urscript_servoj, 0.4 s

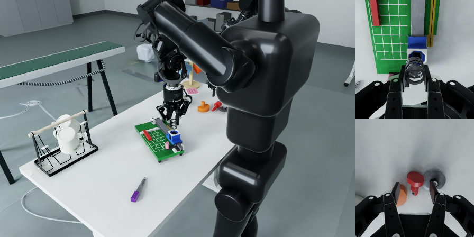R joints 94 -37 -59 77 -126 -2 31, 320 -362 65, 0 7 -100, -100 -1 0, 58. L joints -115 1 44 -90 4 -28 26, 295 69 129, 1 -1 -100, -43 -90 0, 30. Camera -257 801 704, 50 -69 -52, -81 -59 0
servoj([1.6394, -0.6504, -1.0367, 1.3387, -2.1958, -0.0291, 0.5492]) # right
rq_move(87) # right
servoj([-2.0113, 0.0130, 0.7660, -1.5711, 0.0675, -0.4942, 0.4604]) # left
rq_move(168) # left

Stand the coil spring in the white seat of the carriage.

rq_move(85) # right
servoj([-1.9704, -0.0155, 0.7707, -1.5403, 0.0790, -0.4773, 0.4551]) # left
rq_move(255) # left
